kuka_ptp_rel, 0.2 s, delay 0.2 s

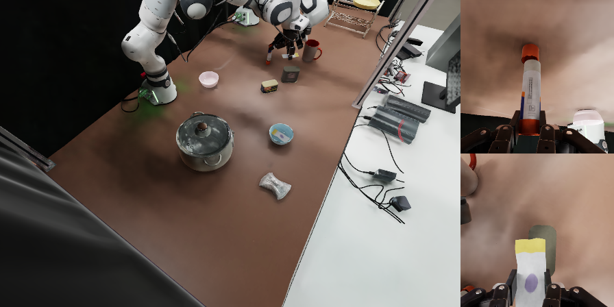R joints 11 39 39 -93 -33 135 25, 534 -6 162, 16 16 -97, 59 -80 -4, 35. L joints -31 35 -2 -99 -43 102 -42, 383 83 119, -65 -40 -64, 52 -85 0, 26. Camera 836 -1125 857, -29 46 -84, 85 53 0

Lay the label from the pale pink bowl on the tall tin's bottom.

R: PTP_REL {A1 0.02, A2 -0.10, A3 0.07, A4 0.14, A5 0.17, A6 -0.17, A7 0.04}
R: GRIP(0.0)
L: PTP_REL {A1 0.07, A2 -0.02, A3 -0.05, A4 0.01, A5 0.05, A6 0.02, A7 0.01}
L: GRIP(0.0)
